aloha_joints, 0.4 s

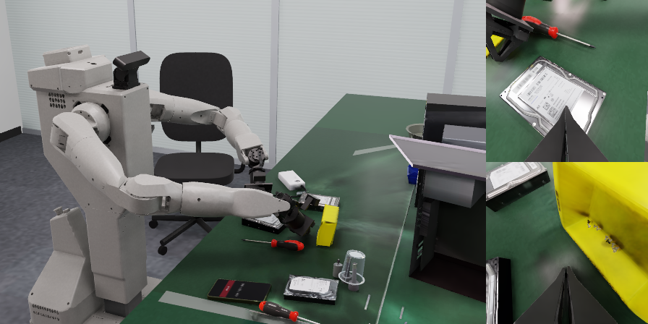R joints -73 -28 82 57 -54 -33 43, 799 -22 14, 22 67 -71, 89 -44 -14, 4. L joints 66 50 -79 -104 63 37 14, 608 26 43, 32 -68 -66, -90 -43 0, 0. Torso joints -502. Base. Camera 1230 -1667 884, -35 87 -34, 93 38 0
[1.145, 0.876, -1.376, -1.822, 1.100, 0.639, 0.249, 0.00, -1.280, -0.482, 1.427, 1.000, -0.950, -0.581, 0.753, 0.04, -0.502, 0.000, 0.000, 0.000]

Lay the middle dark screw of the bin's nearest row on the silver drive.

[1.145, 0.876, -1.376, -1.822, 1.100, 0.639, 0.249, 0.00, -1.259, -0.542, 1.412, 1.107, -0.967, -0.609, 0.703, 0.02, -0.502, 0.000, 0.000, 0.000]
